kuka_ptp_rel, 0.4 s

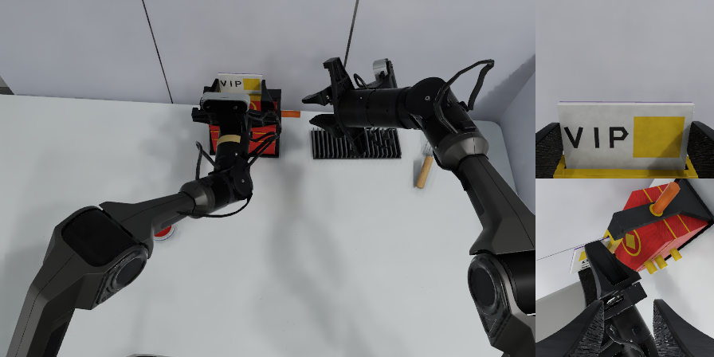R joints 10 112 -96 50 47 30, 493 -95 235, 44 67 -60, -51 -37 -78, 33. L joints -37 136 -94 -49 -51 38, 579 42 189, 100 -1 -1, -1 -100 2, 83. Camera 11 -37 827, 50 2 -87, 5 -100 0

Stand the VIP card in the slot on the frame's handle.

R: GRIP(33.7)
L: PTP_REL {A1 -0.24, A2 0.16, A3 -0.29, A4 -0.79, A5 -0.43, A6 0.60}
L: GRIP(99.7)
